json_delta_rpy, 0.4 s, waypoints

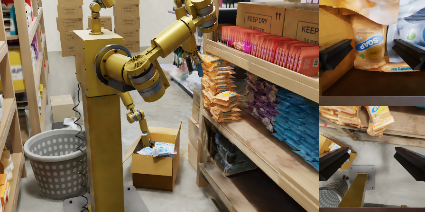R 393 -153 256, 29 0 -96, 0 -100 1, 90. L 374 445 -500, 21 9 -97, -52 -83 -19, 83. Camera -385 -1592 687, 35 87 -34, 93 -38 0

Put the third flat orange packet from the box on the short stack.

{"right": {"position": {"x": -0.1, "y": 0.0, "z": -0.2}, "grip": 1.00}, "left": {"position": {"x": 2.4, "y": -2.7, "z": -4.3}, "rotation": {"roll": 0.0, "pitch": 0.1, "yaw": -0.3}, "grip": 0.93}}
